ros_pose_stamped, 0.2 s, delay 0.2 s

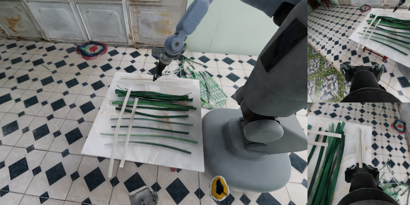R 537 -244 29, 35 -9 -93, 7 -99 12, 16. L 532 434 152, 39 -28 -87, -82 -53 -20, 103. Camera 448 457 722, 7 -59 -80, -99 -13 0
right_pose: {position: {x: 0.5369, y: -0.2441, z: 0.0285}, orientation: {x: 0.982, y: 0.045, z: 0.175, w: 0.053}}
right_gripper: {position: 0.0163}
left_pose: {position: {x: 0.5318, y: 0.4343, z: 0.1519}, orientation: {x: 0.839, y: -0.483, z: 0.249, w: 0.025}}
left_gripper: {position: 0.1028}

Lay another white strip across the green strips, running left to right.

right_pose: {position: {x: 0.5379, y: -0.2419, z: 0.0517}, orientation: {x: 0.982, y: 0.045, z: 0.177, w: 0.051}}
right_gripper: {position: 0.0000}
left_pose: {position: {x: 0.5320, y: 0.4344, z: 0.1521}, orientation: {x: 0.839, y: -0.483, z: 0.249, w: 0.026}}
left_gripper: {position: 0.1034}
